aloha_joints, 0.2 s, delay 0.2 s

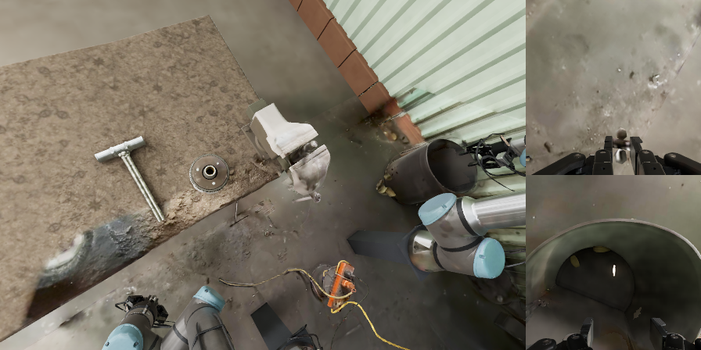R joints 4 -74 123 -140 -90 -7, 166 -773 401, 0 0 -100, 98 19 0, 60. L joints 111 -48 127 -169 -90 81, 380 601 224, 1 0 -100, 87 50 0, 21. Camera 525 341 1128, 4 -32 -95, -51 -82 26
[1.941, -0.842, 2.217, -2.948, -1.570, 1.420, 0.24, 0.068, -1.284, 2.151, -2.436, -1.568, -0.119, 0.68]

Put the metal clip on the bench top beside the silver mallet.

[1.821, -1.217, 2.160, -2.519, -1.572, 1.301, 0.00, 0.068, -1.284, 2.151, -2.436, -1.568, -0.119, 0.69]
